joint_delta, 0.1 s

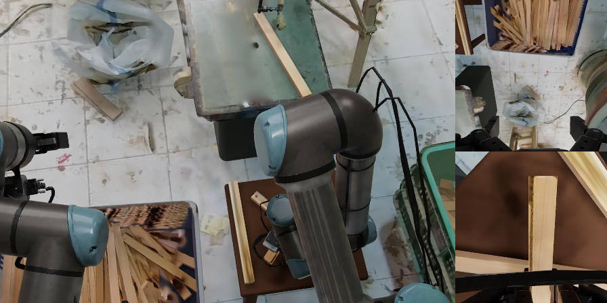R joints 101 -34 141 -206 -102 53, 352 -159 -216, 19 -18 -97, 68 74 -1, 26. L joints 73 -127 112 -102 -82 -15, 366 367 411, 47 0 -88, 0 100 0, 87. Camera -167 101 1347, 44 -7 -89, -16 -99 0

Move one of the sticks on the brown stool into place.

R487468353736476743489
